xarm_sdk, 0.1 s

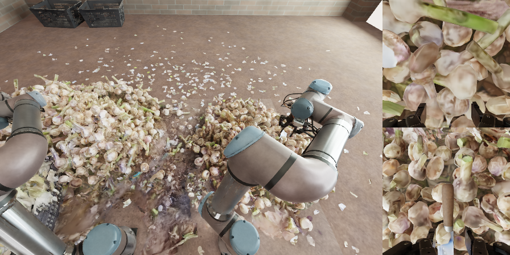R 479 -595 237, -1 0 -100, 57 82 0, 45. L 603 801 271, 49 3 -87, -37 91 -17, 67. Camera -67 -54 964, 63 -2 -78, -2 -100 1
right.set_servo_cartesian([479.1, -595.2, 237.1, -179.9, -0.5, 145.0])
right.set_gripper_position(433)
left.set_servo_cartesian([602.6, 801.1, 270.6, -168.9, 27.1, -152.7])
left.set_gripper_position(648)

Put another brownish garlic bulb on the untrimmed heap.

right.set_servo_cartesian([479.1, -595.1, 237.0, -179.9, -0.5, 145.0])
right.set_gripper_position(431)
left.set_servo_cartesian([605.0, 806.9, 314.5, -168.9, 27.0, -152.6])
left.set_gripper_position(644)
